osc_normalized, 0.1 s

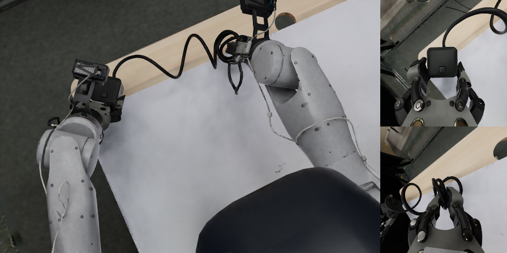R 525 -210 85, 55 10 -83, -41 -83 -37, 6. L 543 99 85, 52 -41 -75, -62 -79 0, 66. Camera 179 62 1340, 17 -8 -98, -42 -91 0

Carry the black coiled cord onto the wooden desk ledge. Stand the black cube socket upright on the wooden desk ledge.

[0.053, 0.023, -0.028, 0.002, 0.005, 0.035, 1.00, 0.036, 0.020, -0.015, -0.006, -0.004, 0.024, 0.59]
